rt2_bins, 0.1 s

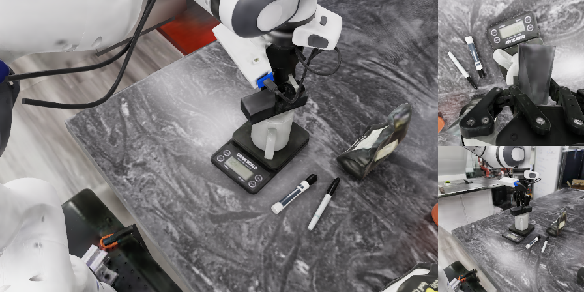R 498 -25 149, -2 -1 -100, 30 95 -2, 48. Camera 45 -351 779, 39 42 -82, 72 -69 0

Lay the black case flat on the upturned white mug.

0 128 128 128 128 128 128 231
